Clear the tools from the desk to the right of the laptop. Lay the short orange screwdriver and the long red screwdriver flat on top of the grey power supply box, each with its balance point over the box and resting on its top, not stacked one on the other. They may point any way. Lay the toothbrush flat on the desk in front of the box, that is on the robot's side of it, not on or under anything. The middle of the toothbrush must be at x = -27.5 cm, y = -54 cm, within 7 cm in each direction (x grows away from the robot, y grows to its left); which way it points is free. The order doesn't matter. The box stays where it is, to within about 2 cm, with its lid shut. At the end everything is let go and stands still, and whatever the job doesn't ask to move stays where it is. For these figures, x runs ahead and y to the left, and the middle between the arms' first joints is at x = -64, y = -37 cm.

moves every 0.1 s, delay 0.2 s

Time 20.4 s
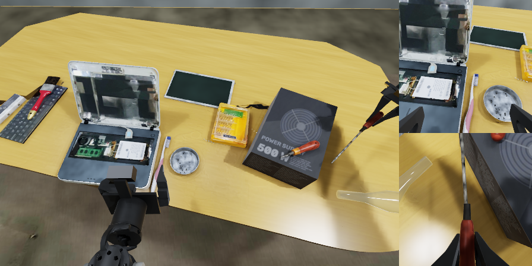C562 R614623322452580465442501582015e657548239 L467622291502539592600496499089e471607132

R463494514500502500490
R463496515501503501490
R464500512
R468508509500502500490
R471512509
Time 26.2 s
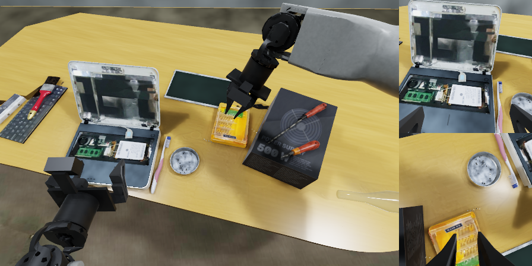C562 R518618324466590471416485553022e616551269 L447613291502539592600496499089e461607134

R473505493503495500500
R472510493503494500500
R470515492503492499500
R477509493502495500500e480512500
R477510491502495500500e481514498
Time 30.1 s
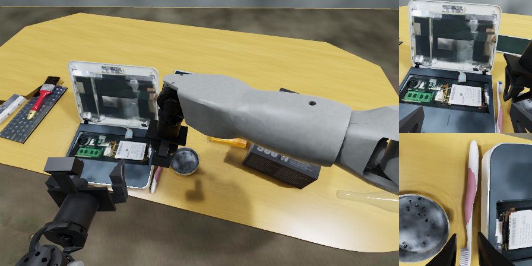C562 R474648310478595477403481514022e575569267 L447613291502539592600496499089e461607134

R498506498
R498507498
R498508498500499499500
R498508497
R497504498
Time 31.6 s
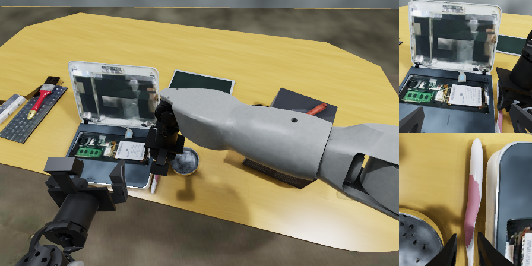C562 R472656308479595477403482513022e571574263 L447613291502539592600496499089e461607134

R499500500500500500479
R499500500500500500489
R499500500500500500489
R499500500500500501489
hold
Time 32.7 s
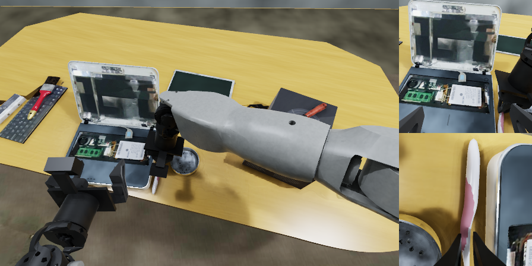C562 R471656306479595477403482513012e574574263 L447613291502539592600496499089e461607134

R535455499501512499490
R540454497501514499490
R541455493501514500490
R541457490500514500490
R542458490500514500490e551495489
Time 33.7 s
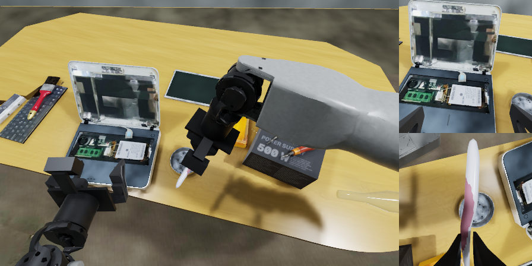C562 R501620297471595488415480549012e615569259 L447613291502539592600496499089e461607134

R538500487500510500490
R525502492499506500490
R525504492499506499490
R527502490500508500490
R534502485500509500490
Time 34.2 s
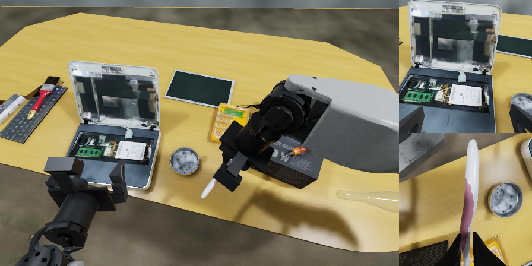C562 R516620291471595491422482560012e631569250 L447613291502539592600496499089e461607134

R529504491499507499490
R528504491500507499490e523501477
R528501489501508501490e525500474
R533503482499509501490
R529507488498507498490
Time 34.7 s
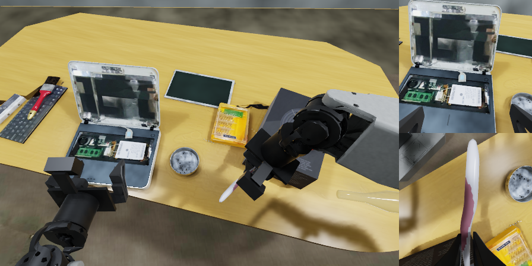C562 R528620286469595496431480569012e642568241 L447613291502539592600496499089e461607134

R528506490499507499490
R528502489500508501490
R535501486500509500490
R530505488499507498490
R526504489499507499490
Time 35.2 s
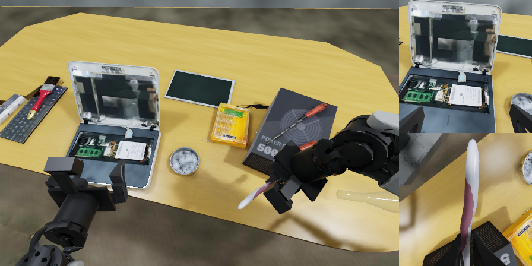C562 R543622279468595500441480578012e655565228 L447613291502539592600496499089e461607134

R528502488500508501490
R534502485500509500490
R530505488498507498490
R525509490499507499490
R524512491500510501490
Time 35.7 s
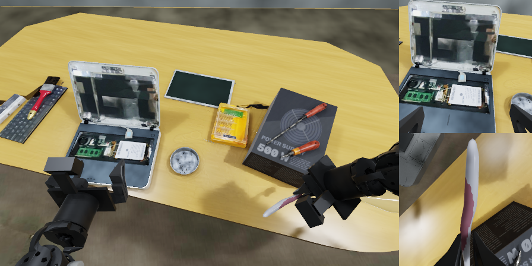C562 R556624274469595503451481585012e665559216 L447613291502539592600496499089e461607134

R525513487499509500490e513493473
R523524489498510498490e508500477
R514533493499511499490
R506531493499509500490
R504533494498508500490
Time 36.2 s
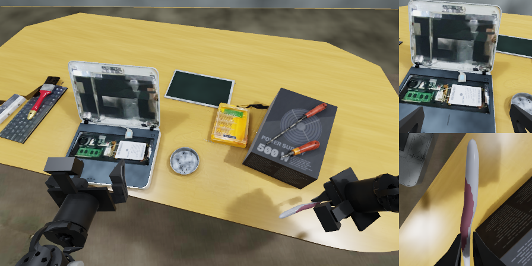C562 R567633271470595510466479592012e670557206 L447613291502539592600496499089e461607134

R500533497499507500490
R498532498499507500490
R498524496499505500490
R499519497499503501490
R499516499499503500490
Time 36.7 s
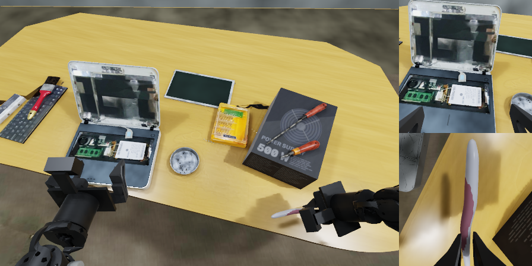C562 R568646270472595513477480595012e668562203 L447613291502539592600496499089e461607134

R500515499
R498512499499502500490
R498509499
R499508499500502501490
R499506499
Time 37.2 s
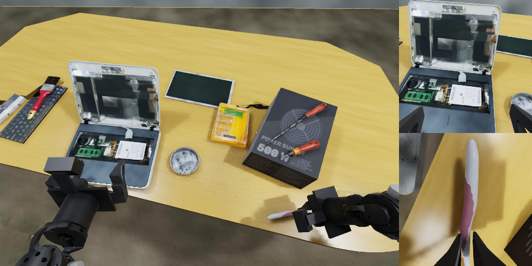C562 R568654270472595513481481596012e666566202 L447613291502539592600496499089e461607134

R500507498
R500507500
R499506500
R499504499
R498502499
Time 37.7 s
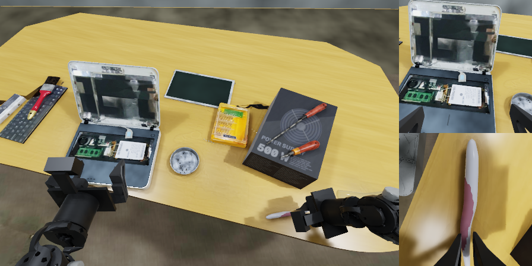C562 R568657270472595514482480596012e666567202 L447613291502539592600496499089e461607134

hold
hold
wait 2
R500501499500500499517
R501501499500500499517
R500500499500500500514
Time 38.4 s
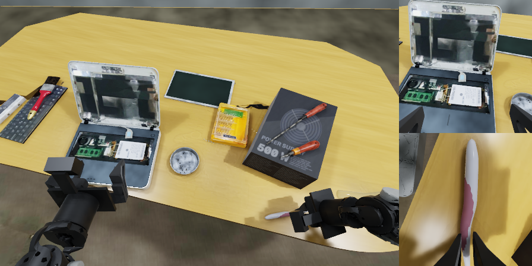C562 R568657270472595514482480596013e665567202 L447613291502539592600496499089e461607134

hold
hold
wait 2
R503486499
R507472498
R517465494
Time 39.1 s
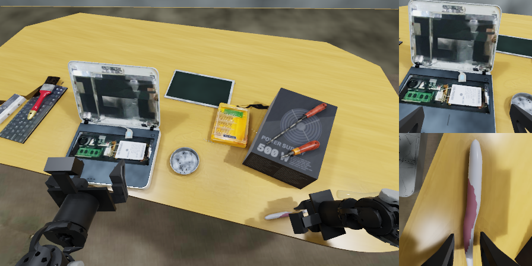C562 R568657269472595514482481596027e666566201 L447613291502539592600496499089e461607134

R526464494
R531470490
R530474488
R522481491
R515488494
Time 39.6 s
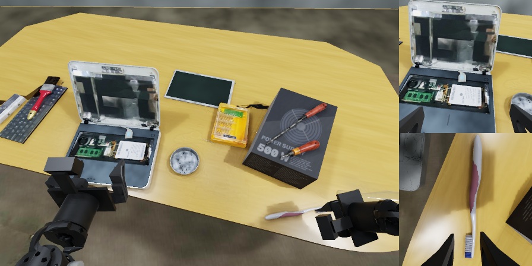C562 R576642265472595514482481596027e673555197 L447613291502539592600496499089e461607134

R507495496
R500498497
hold
hold
hold
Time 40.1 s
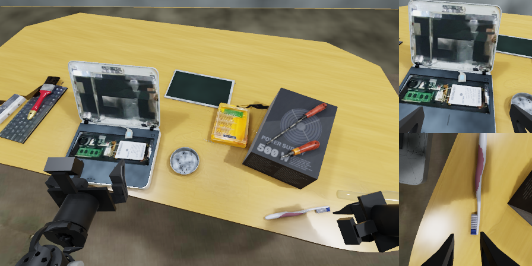C562 R582638263473595514482481597027e677547193 L447613291502539592600496499089e461607134

hold
hold
hold
hold
hold
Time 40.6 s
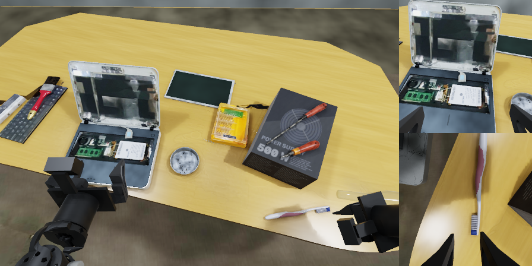C562 R582638263473595514482481597027e677547193 L447613291502539592600496499089e461607134

hold
hold
hold
hold
hold
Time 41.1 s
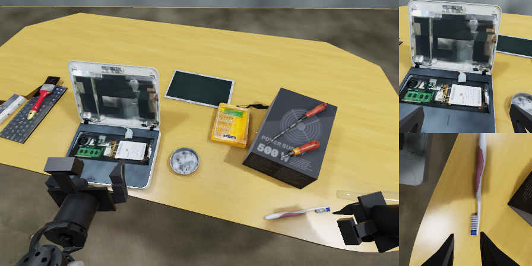C562 R582638263473595514482481597027e677547193 L447613291502539592600496499089e461607134

done
